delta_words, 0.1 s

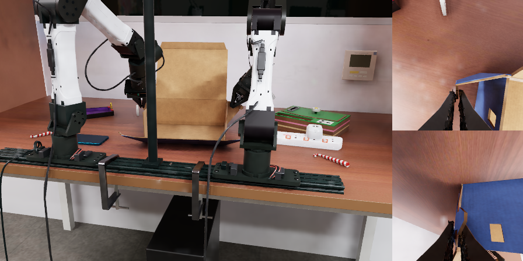R 135 279 1166, -49 83 25, -34 8 -94, 4. L -188 281 1163, -4 86 51, 100 0 7, 3. Camera 367, 0 31 95, 100 -1 0

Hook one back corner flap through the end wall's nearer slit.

R right 3 down 1 away 1 cw 1 close 4 L right 5 up 2 away 3 tipaway 1 ccw 13 close 3
